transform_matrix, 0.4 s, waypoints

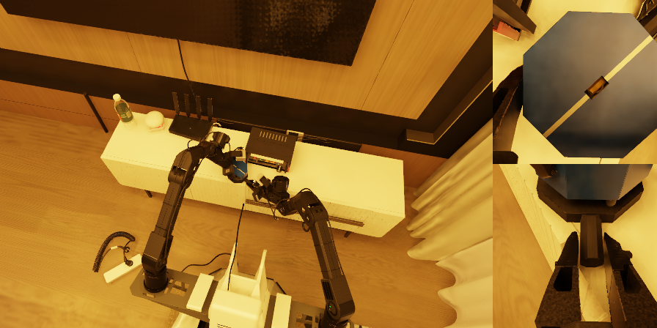R 449 80 11, 43 83 -36, 89 -46 0, 16. L 487 152 46, 17 -56 -81, -95 -30 0, 89. Camera -202 -51 1320, 49 12 -86, 24 -97 1
right matrix: 0.168 0.886 0.433 0.449 0.320 -0.464 0.826 0.080 0.932 0.000 -0.361 0.011; gripper: 0.016
left matrix: 0.240 -0.955 0.175 0.487 -0.776 -0.297 -0.556 0.152 0.583 -0.002 -0.812 0.046; gripper: 0.089

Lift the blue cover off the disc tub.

right gripper: 0.000
left matrix: 0.243 -0.954 0.174 0.486 -0.775 -0.298 -0.558 0.156 0.584 0.001 -0.812 0.083; gripper: 0.048
